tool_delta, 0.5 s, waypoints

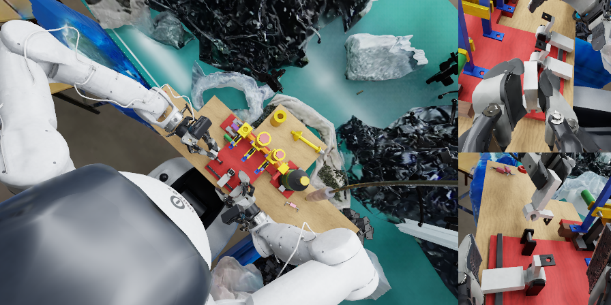R -4 825 -23, -59 0 80, 76 -33 56, 99. L -53 818 68, 76 26 -59, -56 -18 -81, 11. Camera 985, 0 100 8, 100 0 0

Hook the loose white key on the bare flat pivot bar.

R500500500500500500501 L500503518489502518489
